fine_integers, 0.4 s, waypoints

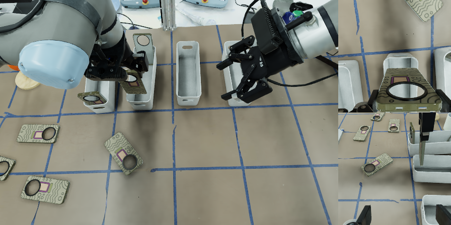R 481 -127 301, 0 71 -71, 100 0 0, 87. L 559 125 246, 13 0 -99, 6 100 0, 78. Camera 224 -14 693, 42 4 -91, -2 -100 -5
48091,-12740,30125,-17580,-17638,-7250,8675,55864,12547,24609,929,30066,13,7770

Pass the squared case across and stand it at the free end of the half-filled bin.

48091,-12738,30124,-17581,-17623,-7257,8760,56058,12341,16578,809,30073,1,3757
